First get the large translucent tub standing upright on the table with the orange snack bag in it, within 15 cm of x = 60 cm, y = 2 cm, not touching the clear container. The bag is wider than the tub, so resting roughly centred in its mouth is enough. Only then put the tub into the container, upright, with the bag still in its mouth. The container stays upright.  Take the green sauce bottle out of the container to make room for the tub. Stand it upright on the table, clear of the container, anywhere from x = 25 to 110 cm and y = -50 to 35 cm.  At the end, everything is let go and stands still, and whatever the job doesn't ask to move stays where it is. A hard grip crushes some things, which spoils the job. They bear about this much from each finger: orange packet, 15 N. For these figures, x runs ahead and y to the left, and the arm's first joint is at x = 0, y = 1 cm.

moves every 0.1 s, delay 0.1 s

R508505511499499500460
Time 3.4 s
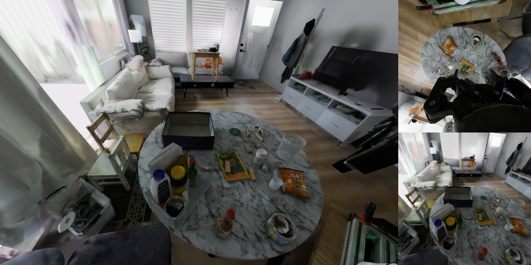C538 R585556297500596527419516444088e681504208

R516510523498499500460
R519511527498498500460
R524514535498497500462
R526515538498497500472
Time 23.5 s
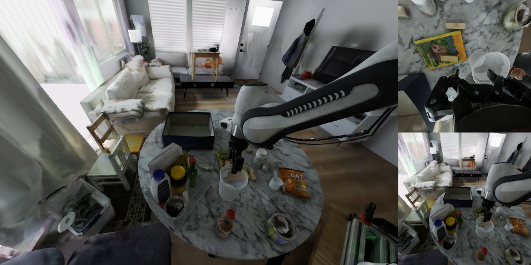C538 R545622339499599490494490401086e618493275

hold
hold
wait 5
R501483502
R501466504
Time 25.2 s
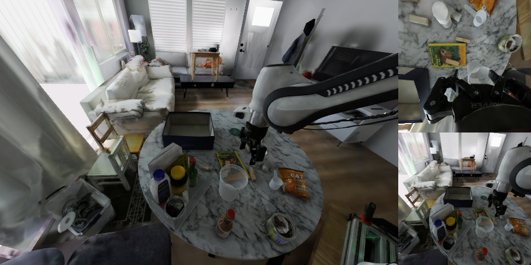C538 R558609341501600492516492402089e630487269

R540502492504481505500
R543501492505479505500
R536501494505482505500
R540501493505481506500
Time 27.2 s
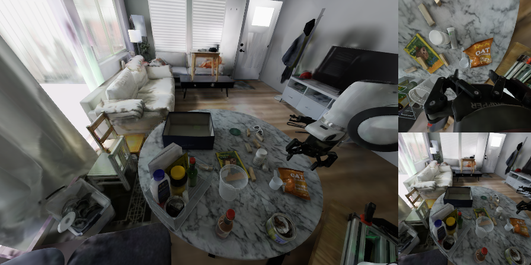C538 R615613337492600499590507456089e664485247

R536513494507476507500
R531516495507477507500
R521514496506481506500
R511515497505488504500e519506501
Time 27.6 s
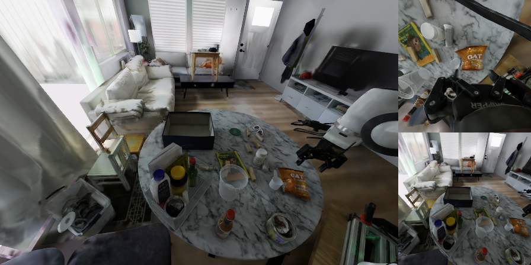C538 R626618336488599499597512477089e670487245

R504515499504493503500e516505506
R498515500504496503500
R495513500503498504500
R496512501503499503500
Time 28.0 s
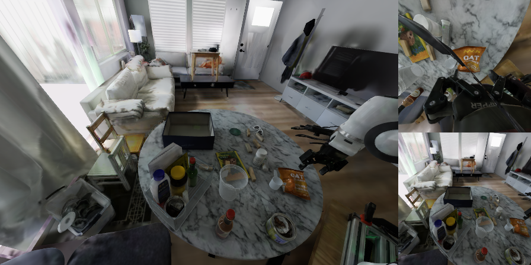C538 R630622335487599500598513484089e673488247

R499511502503499502500e507502510
R500512503503499502500e508503511
R500511503503500502500
R498510503502501502500
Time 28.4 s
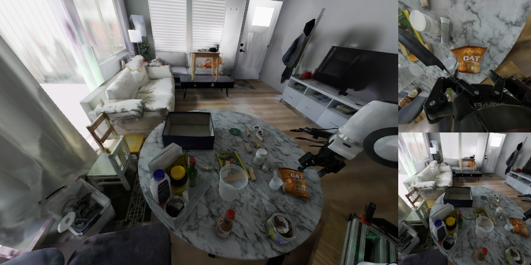C538 R630625335486599500598514487089e675488250

R497506502502502501500
R497504503e503501504
R497502503503502501500e504501502
R497501504503502501500
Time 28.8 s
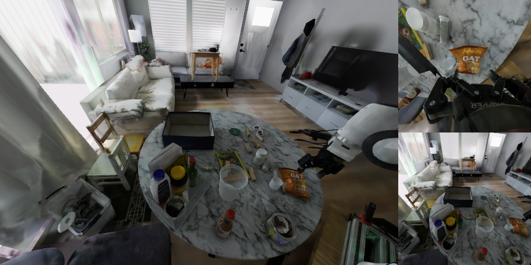C538 R630627335486599499598514487089e675488252

R497500504503502502500
R496499503502502502500
R497500502
R497500500
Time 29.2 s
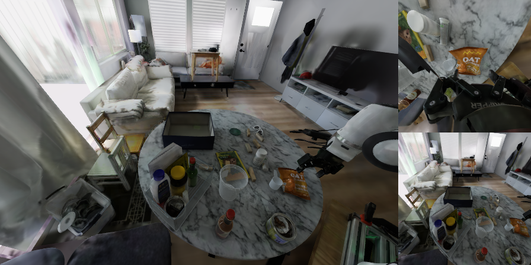C538 R630627336485599501598515486089e676488252

R498500500
hold
hold
hold
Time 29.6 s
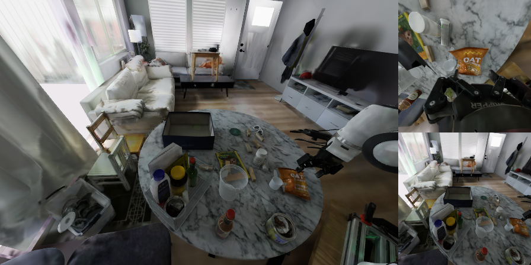C538 R629628336485599502598515485089e676489252

R496511500
R493523500
R492534500
R495539500e467496551
R500538503500499497500e465497550
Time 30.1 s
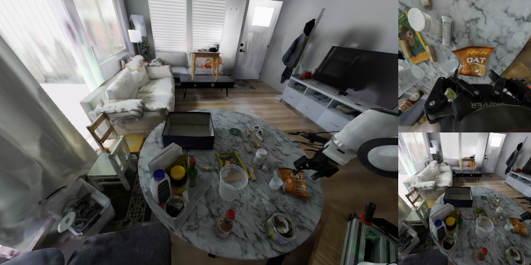C538 R626633335481598502597519484089e674488258

R503532505500499496500
R506520507501499496500
R507515509501499496500
R507512510502498497500e489503519
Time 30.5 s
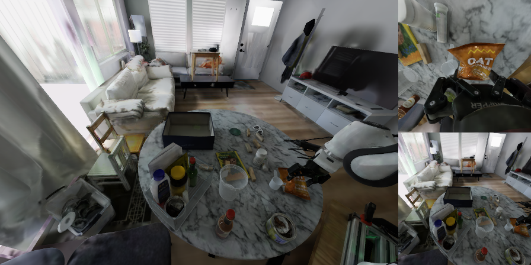C538 R624642333482598501597518483089e668488270

R507511511502498498500e496504518
R505509511502498498500
R503507511
R501506512
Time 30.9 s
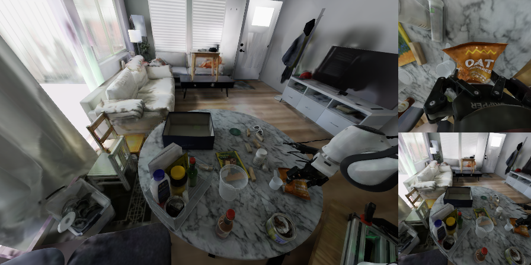C538 R625646333483599501597517484089e665489276

R501505513e501505514
R502503514e504505510
R502500514
R501497514
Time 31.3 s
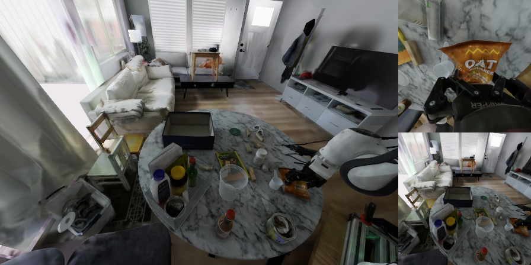C538 R625649333485599501598515485089e665491279

R501496515
R501495515
R502496515
R502496512
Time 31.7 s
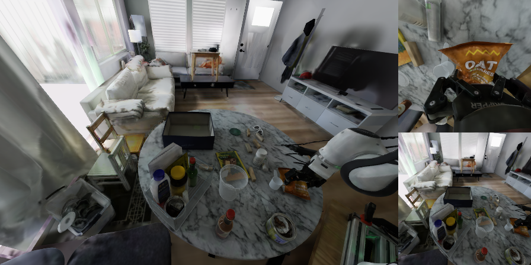C538 R625649334484599501598516485089e666491280

R501498508
R500499503
hold
hold
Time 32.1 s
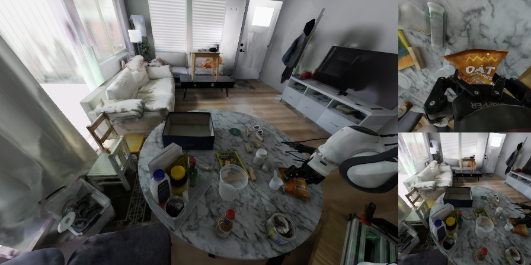C538 R625648337484599503598516485089e666491280

hold
hold
hold
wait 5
R500500500500500500469
